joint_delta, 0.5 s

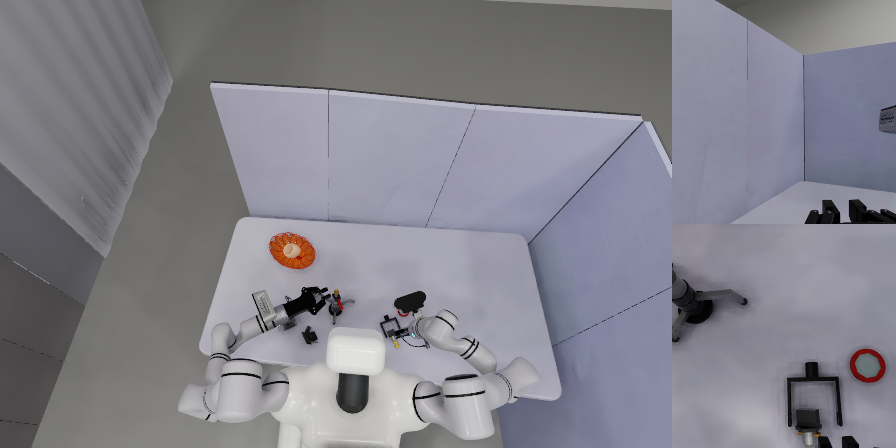R joints 16 92 -122 -121 -141 -86 211, 259 -178 80, 22 16 -96, 40 -91 -6, 14. L joints 4 -106 102 67 45 68 -59, 325 78 206, 50 -87 1, -87 -50 0, 17. Camera -119 42 1399, 50 1 -86, 6 -100 2

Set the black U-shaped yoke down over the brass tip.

R473504491489462494487499 L500500500500500500500501
